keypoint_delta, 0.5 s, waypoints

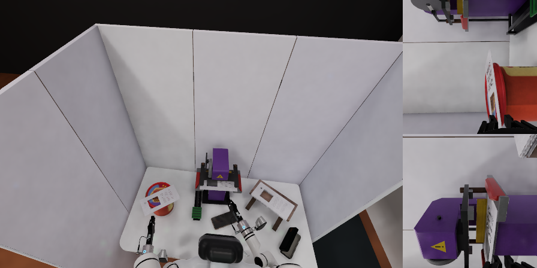R 166 1086 493, -43 1 90, 0 100 -1, 12. L -261 1145 407, -1 0 100, 0 100 0, 18. Camera 1319, 1 73 68, 100 -1 0

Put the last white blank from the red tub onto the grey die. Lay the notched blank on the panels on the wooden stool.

R474497555499495499499504499 L512509541492504499492495499
